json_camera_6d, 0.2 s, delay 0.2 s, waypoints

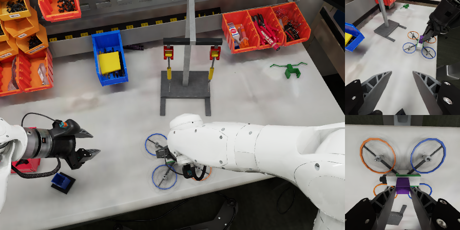R 17 113 890, -7 23 97, -97 21 -12, 29. L -230 86 801, 54 11 84, 50 76 -42, 46. Camera 916, 0 -47 -88
{"right": {"position": [0.017, 0.113, 0.890], "rotation": [0.230, 0.951, -0.205, -0.971, 0.208, -0.121], "gripper": 0.029}, "left": {"position": [-0.230, 0.086, 0.801], "rotation": [0.678, -0.646, -0.350, 0.503, 0.756, -0.419], "gripper": 0.046}}

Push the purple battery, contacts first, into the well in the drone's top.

{"right": {"position": [0.017, 0.120, 0.903], "rotation": [0.225, 0.952, -0.208, -0.972, 0.204, -0.115], "gripper": 0.000}, "left": {"position": [-0.230, 0.087, 0.802], "rotation": [0.679, -0.646, -0.348, 0.503, 0.755, -0.420], "gripper": 0.047}}
